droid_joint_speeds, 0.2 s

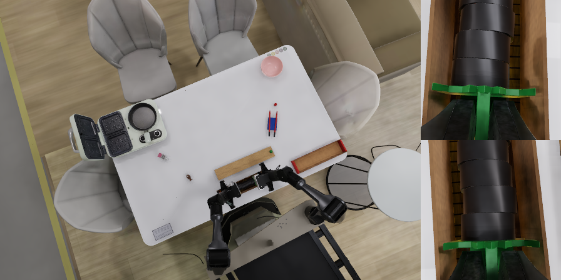R joints 21 95 -57 33 44 -87, 286 -92 64, 7 47 -88, 100 -7 4, 7. L joints -23 103 -61 -40 48 95, 292 65 58, -2 -49 -87, -100 5 0, 7. Camera 401 135 1497, 13 -5 -99, -42 -91 -1

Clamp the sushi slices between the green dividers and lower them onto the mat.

[0.04, 0.05, -0.03, 0.01, -0.03, 0.03, 1.00, 0.05, 0.02, 0.02, -0.02, 0.00, 0.07, 1.00]
